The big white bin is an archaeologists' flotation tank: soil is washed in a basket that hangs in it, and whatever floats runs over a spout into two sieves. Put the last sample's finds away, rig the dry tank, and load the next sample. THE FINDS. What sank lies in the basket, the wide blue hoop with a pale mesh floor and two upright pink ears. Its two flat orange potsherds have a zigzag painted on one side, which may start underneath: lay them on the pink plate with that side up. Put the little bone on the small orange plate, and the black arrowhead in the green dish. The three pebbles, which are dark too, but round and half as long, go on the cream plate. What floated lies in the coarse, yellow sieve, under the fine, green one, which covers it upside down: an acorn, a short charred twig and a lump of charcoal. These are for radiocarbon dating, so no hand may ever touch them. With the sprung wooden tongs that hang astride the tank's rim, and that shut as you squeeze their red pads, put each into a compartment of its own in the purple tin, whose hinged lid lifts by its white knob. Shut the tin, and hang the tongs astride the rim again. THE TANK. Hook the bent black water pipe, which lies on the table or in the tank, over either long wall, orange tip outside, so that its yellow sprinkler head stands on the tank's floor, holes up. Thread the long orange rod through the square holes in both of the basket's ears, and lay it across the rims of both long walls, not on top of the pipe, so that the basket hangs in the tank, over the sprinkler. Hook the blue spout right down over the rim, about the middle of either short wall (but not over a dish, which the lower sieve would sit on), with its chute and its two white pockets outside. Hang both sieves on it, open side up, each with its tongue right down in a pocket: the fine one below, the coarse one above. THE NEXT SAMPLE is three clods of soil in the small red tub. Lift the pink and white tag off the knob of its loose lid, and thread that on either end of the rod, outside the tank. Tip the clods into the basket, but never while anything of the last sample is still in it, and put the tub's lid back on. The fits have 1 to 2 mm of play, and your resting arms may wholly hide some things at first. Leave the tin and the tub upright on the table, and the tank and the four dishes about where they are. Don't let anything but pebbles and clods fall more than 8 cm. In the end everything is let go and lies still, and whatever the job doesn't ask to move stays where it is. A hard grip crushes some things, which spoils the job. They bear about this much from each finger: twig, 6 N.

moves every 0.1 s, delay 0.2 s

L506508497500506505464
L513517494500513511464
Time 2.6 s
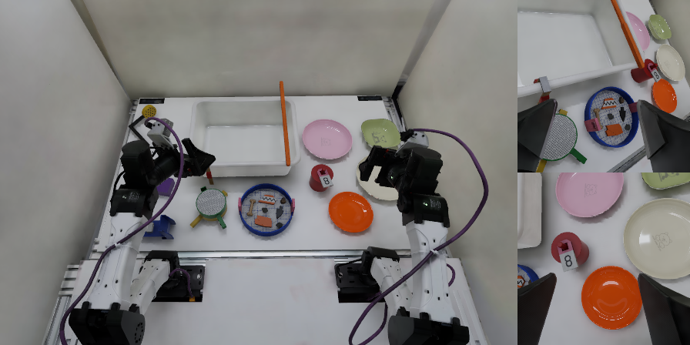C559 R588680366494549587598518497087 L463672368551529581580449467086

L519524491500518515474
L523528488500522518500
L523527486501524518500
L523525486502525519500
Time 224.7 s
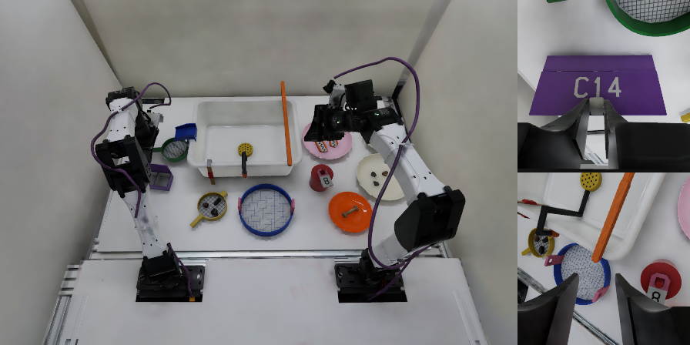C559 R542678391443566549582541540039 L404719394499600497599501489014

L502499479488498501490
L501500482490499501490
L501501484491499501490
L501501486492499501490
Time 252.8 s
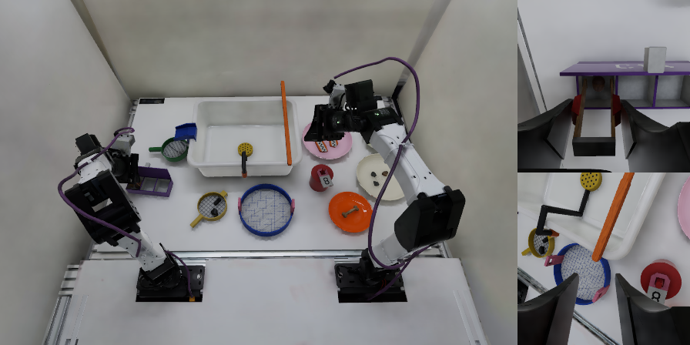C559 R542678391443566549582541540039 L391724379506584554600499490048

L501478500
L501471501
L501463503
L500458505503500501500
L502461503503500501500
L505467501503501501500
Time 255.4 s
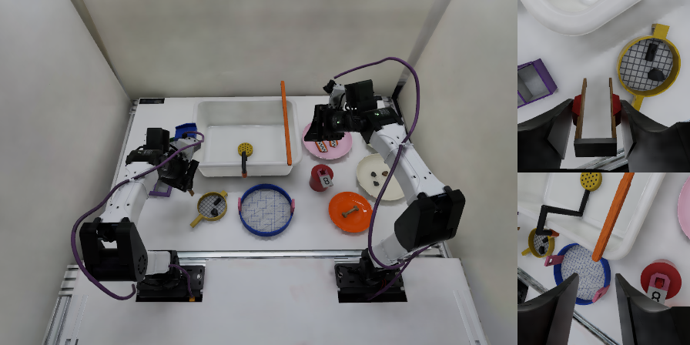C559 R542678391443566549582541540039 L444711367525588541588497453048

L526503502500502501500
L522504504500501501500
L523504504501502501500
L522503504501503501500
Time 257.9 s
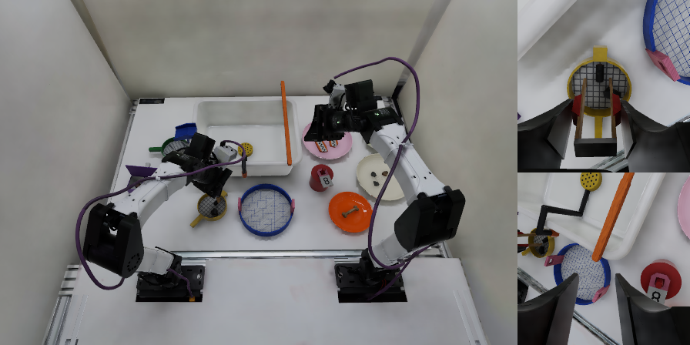C559 R542678391443566549582541540039 L466716364527590535580499441048

hold
hold
hold
L500506500498500499500
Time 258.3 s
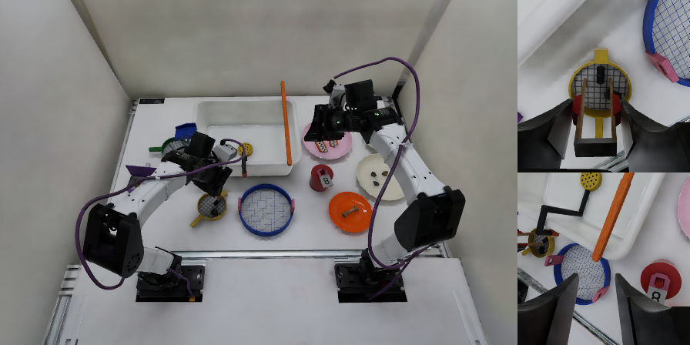C559 R542678391443566549582541540039 L466715365527589536580499441048

L501512500497500498500
L502517500497500498500
L501519499497500498500
L501519497498500498500
L499520494497500498500
L499517493497500498500
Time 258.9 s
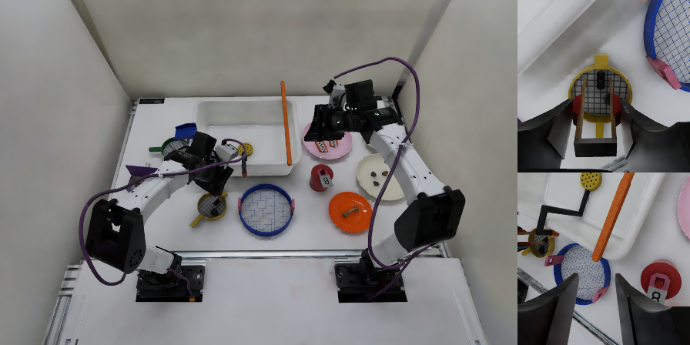C559 R542678391443566549582541540039 L467717367528589535580499440048

L499517494497500499500
L499517494497500499500
L498519493497500499500
L497518493496500499500
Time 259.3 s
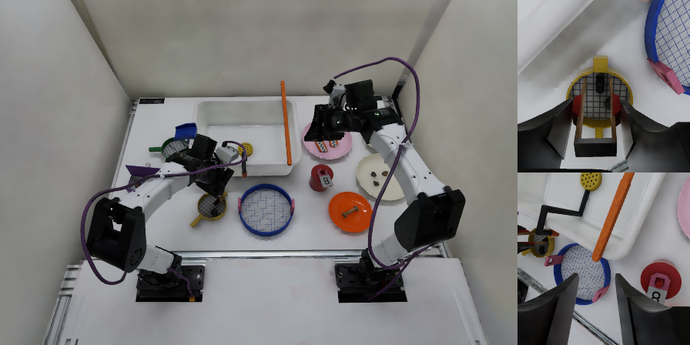C559 R542678391443566549582541540039 L468720367528589536580498440048

L498515493496500499500
L499512493497500499500
L498510493497500499500
L498510492497500499500
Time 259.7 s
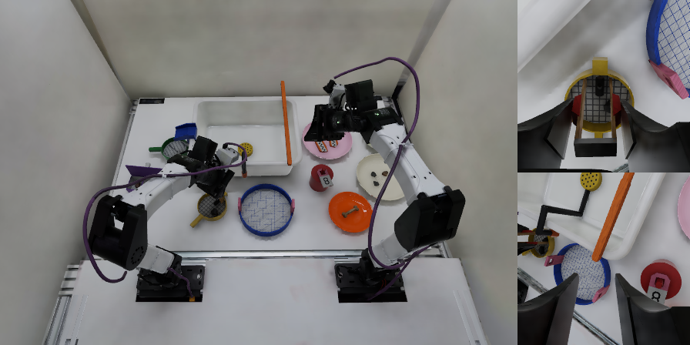C559 R542678391443566549582541540039 L468722367528589535580498440048

L497510492497500499500
L497510492497500499500
L497508492497500499500
L498504496
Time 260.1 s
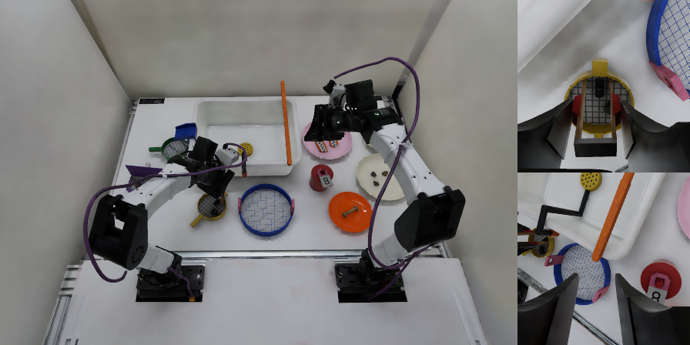C559 R542678391443566549582541540039 L468723366529589535580497440048

hold
hold
hold
hold
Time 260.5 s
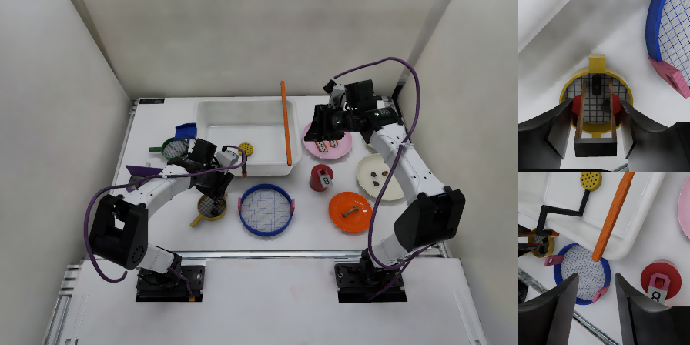C559 R542678391443566549582541540039 L467724365529590533580496441048

L499500498
L499500498
L499500498
L499500498499500501494
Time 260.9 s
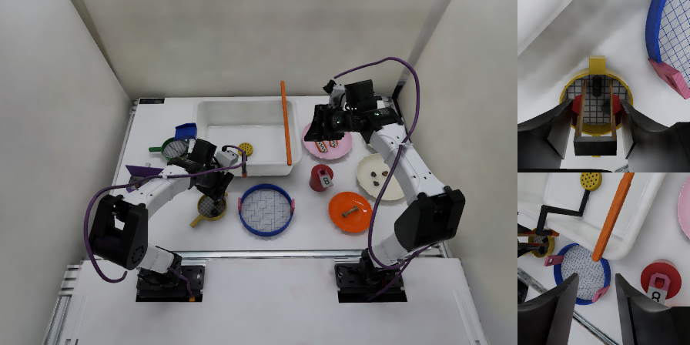C559 R542678391443566549582541540039 L468724365530589534580496440048

L499500498499500501494
L499500498499500501494
L499500498499500501489
L499500498499500501494
L499500498499500501492
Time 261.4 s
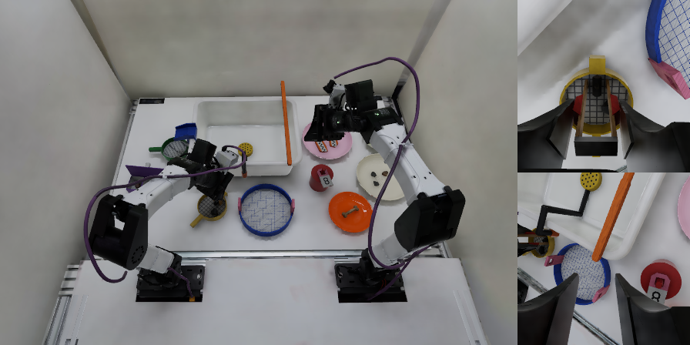C559 R542678391443566549582541540039 L467724365530589534580496441044

L500500498499500501495
L499500499499500501495
L499500499499500501495
L499493500500499501505
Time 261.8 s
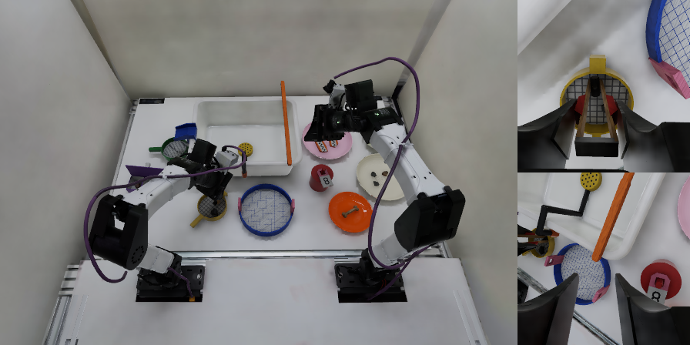C559 R542678391443566549582541540039 L467724365530589533580496441039

L499485500
L499478501
L500471505502499501500
L501468511505499500500
L500469512506499499500
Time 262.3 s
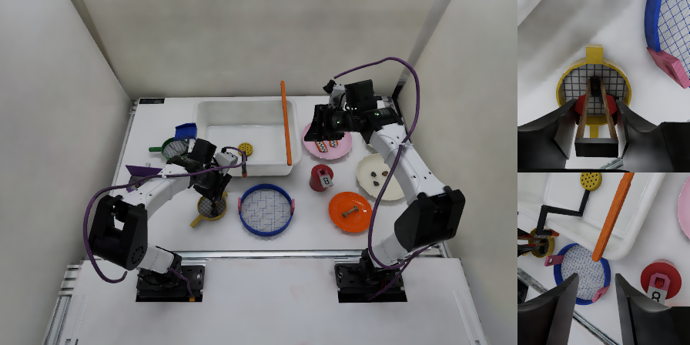C559 R542678391443566549582541540039 L466723363528592529580494441039

L487472511506495499500
L474472511506492498500
L463471512507489498500
L459470514508489498500
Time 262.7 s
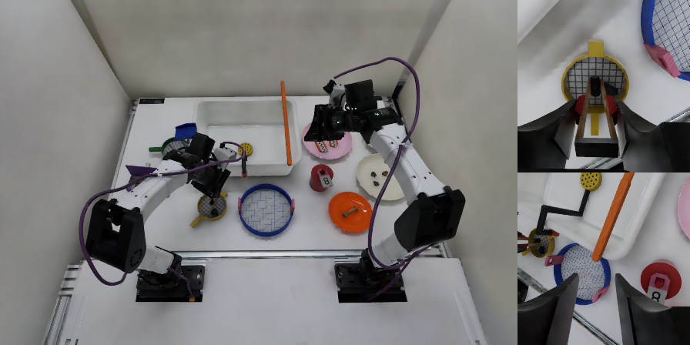C559 R542678391443566549582541540039 L464717363527592529582495443039

L461472513508490497500
L462475513508492497500
L461477514508492497500
L462478515509493498500
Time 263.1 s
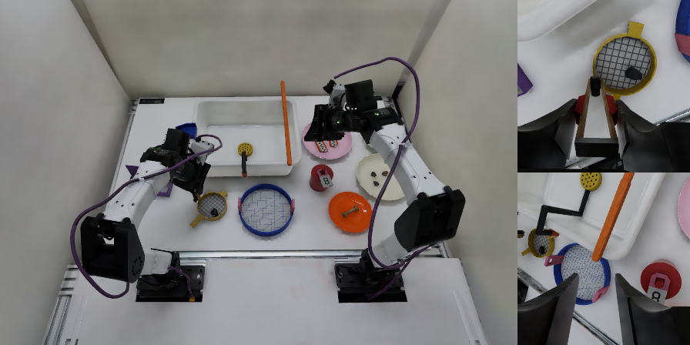C559 R542678391443566549582541540039 L450712363522591535590495457039

L462482519509493498500
L461486522510494499500
L462490525510494499500
L461494528510495500500
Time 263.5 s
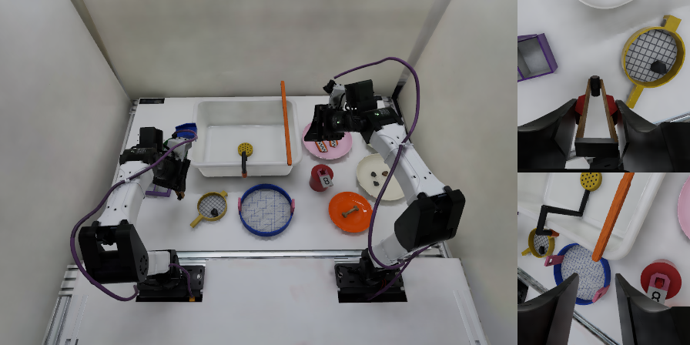C559 R542678391443566549582541540039 L437709364518590539595494469039

L460497532510495500500
L458498535511495500500
L458497537512495501500
L461496537513496502500
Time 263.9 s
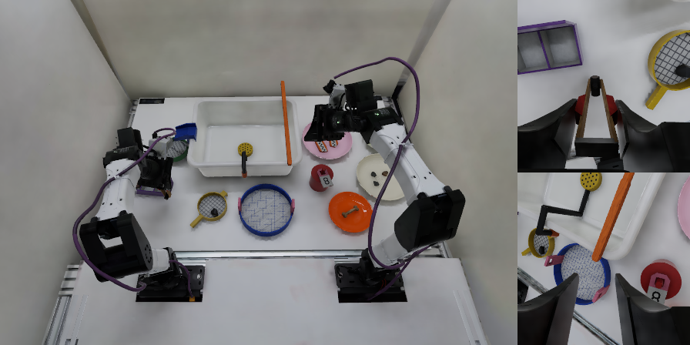C559 R542678391443566549582541540039 L424711365515590541598493480039

L466494536513497503500
L471493533512498503500
L474491531512499503500
L480490528511500503500
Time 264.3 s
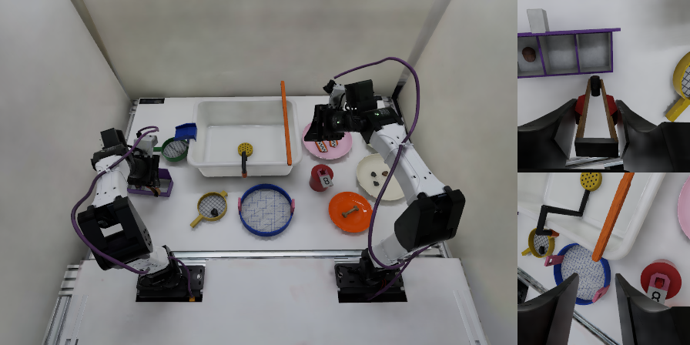C559 R542678391443566549582541540039 L414714369512589544599492488039

L482490526510500503500
L484490526510500503500
L483491525510500503500
L482491524510500503500
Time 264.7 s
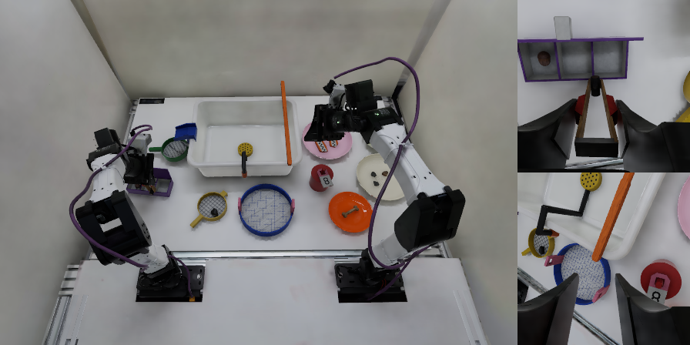C559 R542678391443566549582541540039 L410715371511588546599493491039

L483491524509500503500
L483491524509500503500
L485490524509501503500
L487490522509501503500
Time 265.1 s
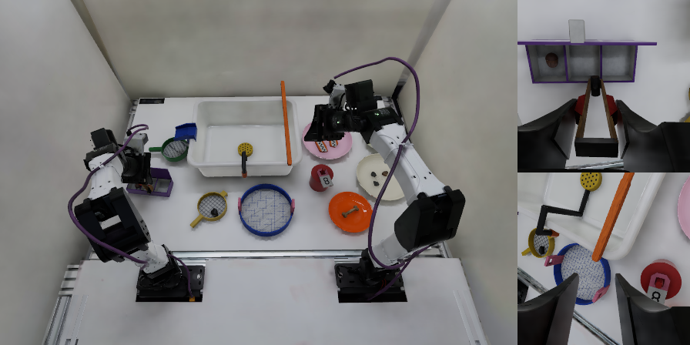C559 R542678391443566549582541540039 L407716372509588547599493493039

L489489521509502503500
L491489521509502503500
L491489520509502503500
L491489520509502503500
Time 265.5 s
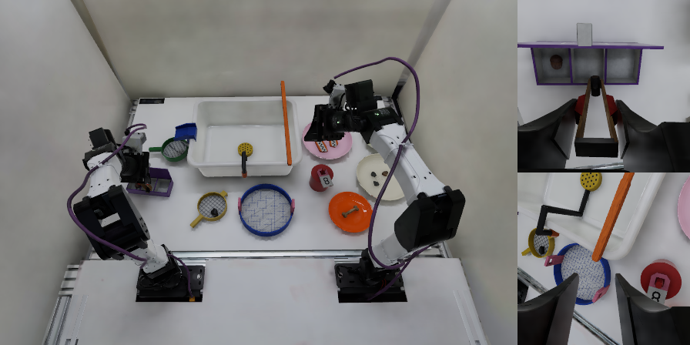C559 R542678391443566549582541540039 L406716373509588547600493493039

L492490518508501503500
L494493513505501502500
L497497507
L499499502
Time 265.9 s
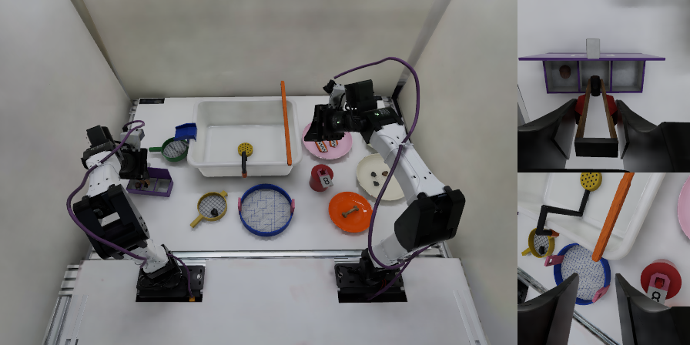C559 R542678391443566549582541540039 L404714377508585552600496492039

hold
L501501498
L501501498
L501501498
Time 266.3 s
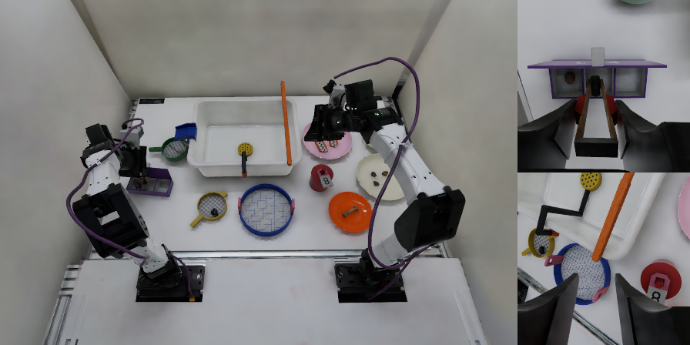C559 R542678391443566549582541540039 L403713378508584554600497491039

L501501498
L501501498
L501501498
L501501498
L501501498
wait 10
L501505499
L502510499
L502515499
L501519500
L499518503
L498516505
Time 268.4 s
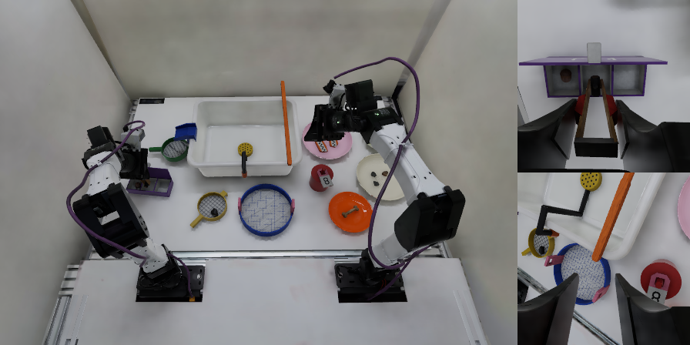C559 R542678391443566549582541540039 L404716377508585552600495491039

L498515505
L498515505
L498515504
L498516504
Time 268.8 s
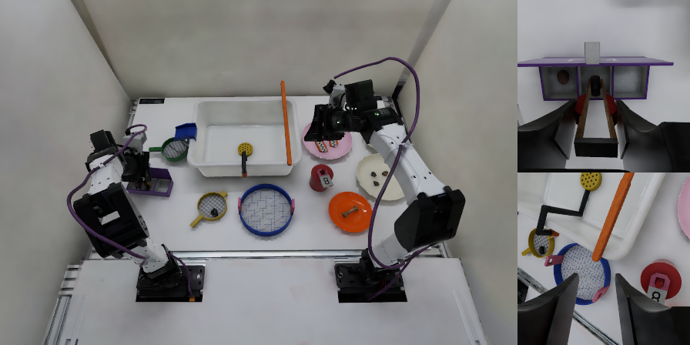C559 R542678391443566549582541540039 L404719377508585553600496491039

L498515503
L499512503
L499510503
L499508503
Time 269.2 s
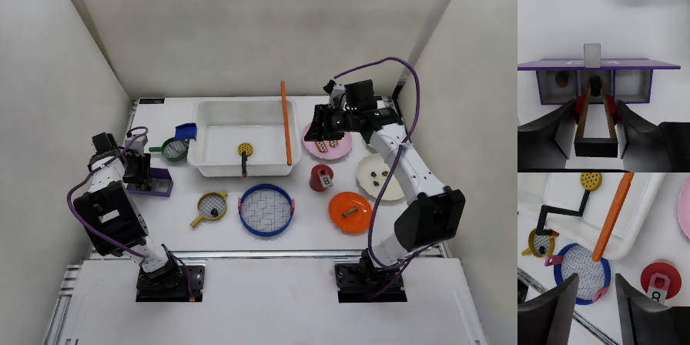C559 R542678391443566549582541540039 L404722377508585553600496491039

L499507502
L499508501
L500508501
L500507501
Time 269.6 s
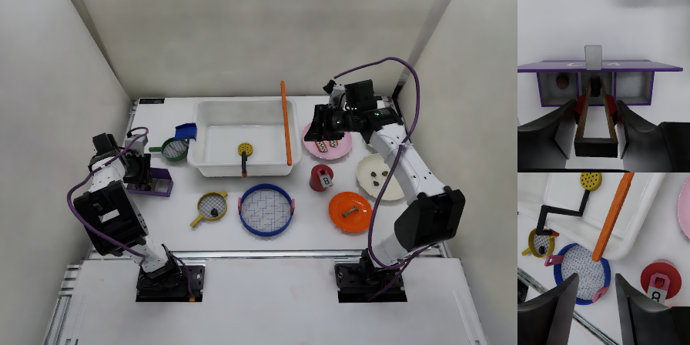C559 R542678391443566549582541540039 L404722378508584554600496491039

L500504501
hold
hold
hold
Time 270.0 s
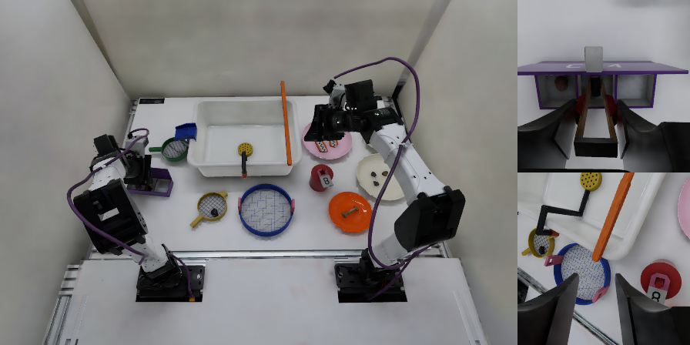C559 R542678391443566549582541540039 L404724378508584553600497491039

hold
hold
L501500499500500500514
L501500499500500500507
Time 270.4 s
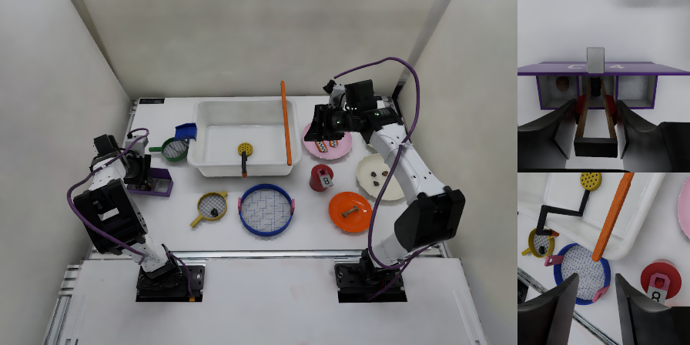C559 R542678391443566549582541540039 L403724378507584553600497492039

hold
hold
hold
hold
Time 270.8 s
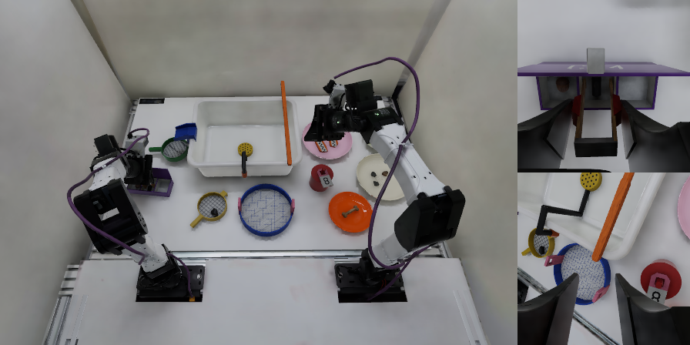C559 R542678391443566549582541540039 L403724378507584554600497492048

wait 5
L501493499
L500485500
L500478500
L500471501501500500500
L499463504
L498459505503500501500
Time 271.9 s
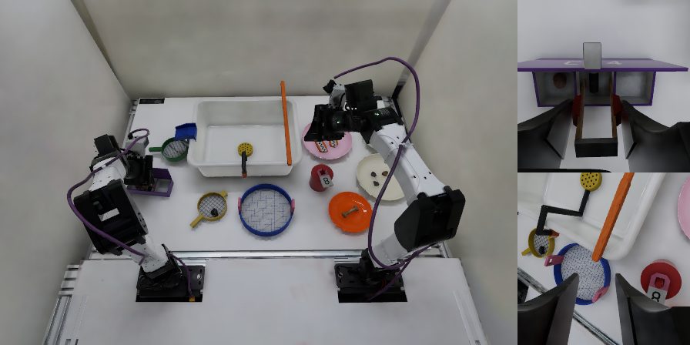C559 R542678391443566549582541540039 L404723377508585552600496492048

L501464505503499501500
L505470503502498501500
L519480496501493500500
L529484491500489500500
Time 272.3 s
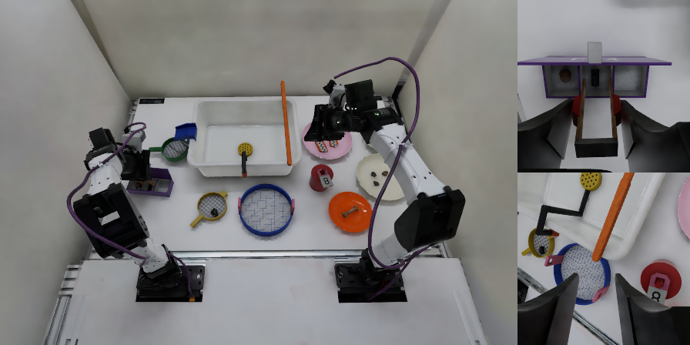C559 R542678391443566549582541540039 L404716377508585552600496492048

L525487491501489501500
L527493487500486500500
L527497486498483500500
L532500485498482500500
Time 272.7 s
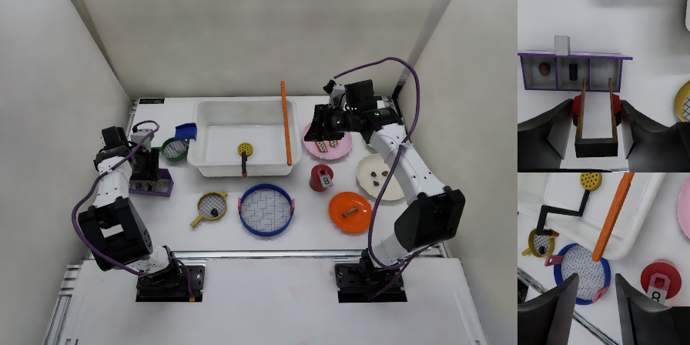C559 R542678391443566549582541540039 L414713374505585553600496497048

L535498485499481500500
L533497484499479500500
L532498484499478500500
L532499484498477500500
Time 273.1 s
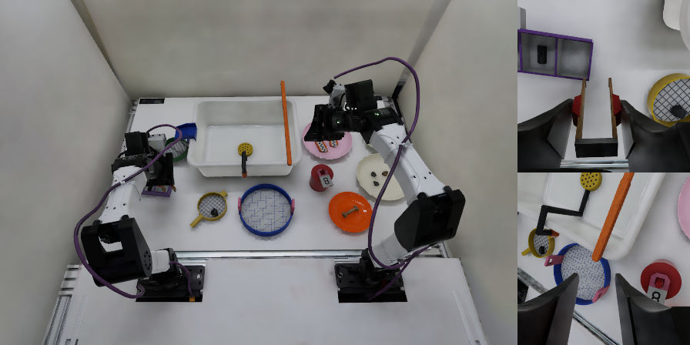C559 R542678391443566549582541540039 L426714369500586551600495508048

L532501483498476500500
L531501482498476501500
L530501482498475501500
L529500482498475501500
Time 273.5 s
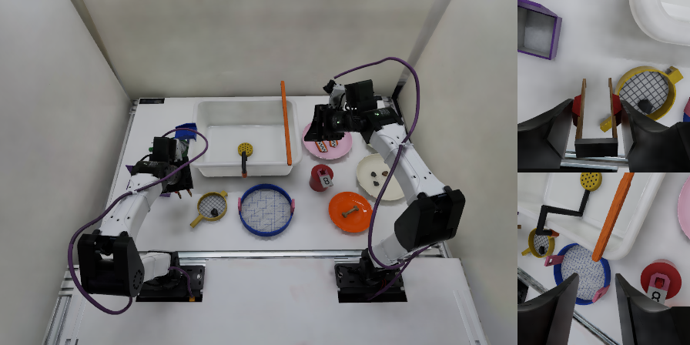C559 R542678391443566549582541540039 L441714364495588548598494521048

L525499484499476502500
L516498490499479502500
L512496495500481503500
L509493500502483502500
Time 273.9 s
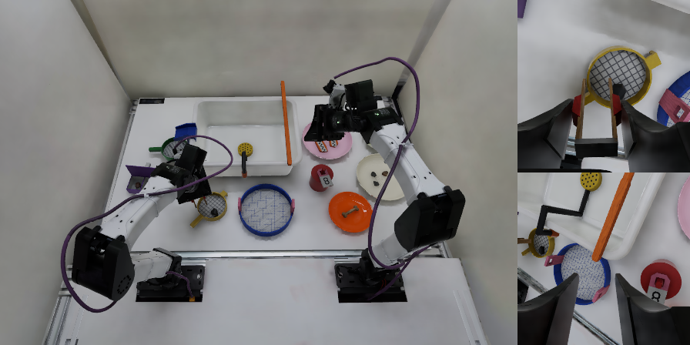C559 R542678391443566549582541540039 L453716357489589543593495535048

L511490502503486502500
L509490503503488502500
L506490504503490503500
L505490504503491503500
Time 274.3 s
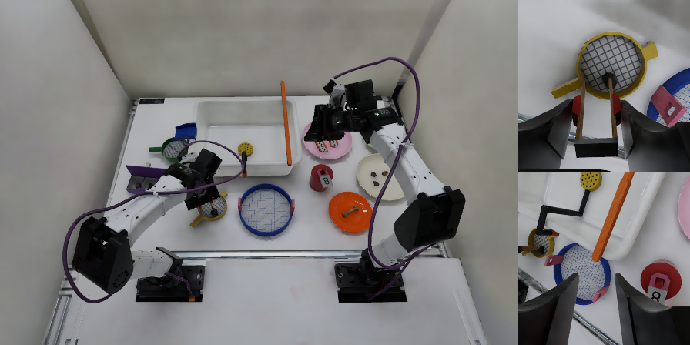C559 R542678391443566549582541540039 L458717354484590539589496546048

L504490504503492503500
L504490505503493503500
L504490505503493503500
L503490506503494503500
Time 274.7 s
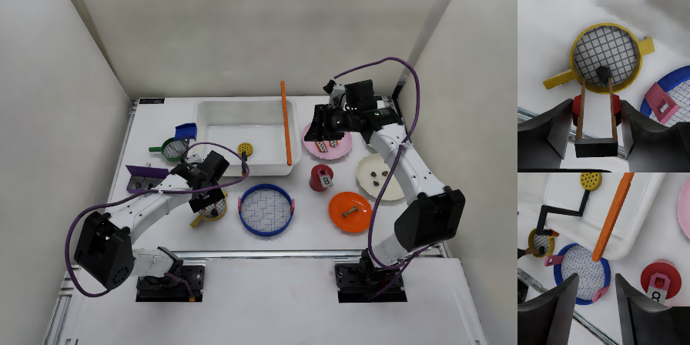C559 R542678391443566549582541540039 L461717352481591538586496551048

L501490507503495503500
L498490509503497503500
L497490509503497503500
L497490509503498504500
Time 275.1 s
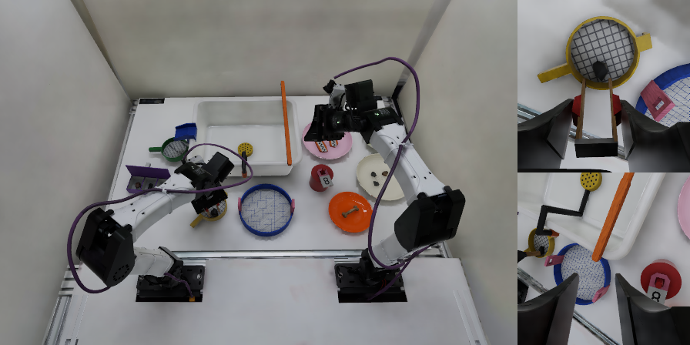C559 R542678391443566549582541540039 L463717352480591537584496554048

L497490509503498504500
L497492508503499503500
L497496504502499502500
L497499501
